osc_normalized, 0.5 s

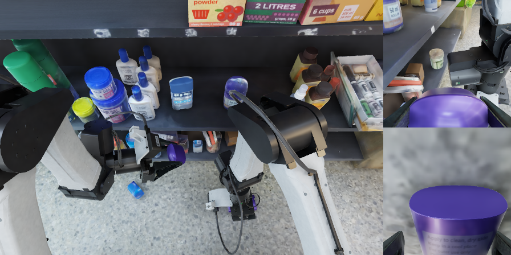R 251 -160 -230, -1 -21 -98, 100 7 -3, 75. L 312 47 17, 26 -94 -23, -96 -27 -1, 51. Camera 54 4 554, 53 0 -85, 0 -100 0

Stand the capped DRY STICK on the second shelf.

[0.004, 0.001, -0.003, 0.005, -0.001, 0.004, 0.30, -0.073, -0.031, 0.032, 0.002, 0.010, -0.068, 0.80]
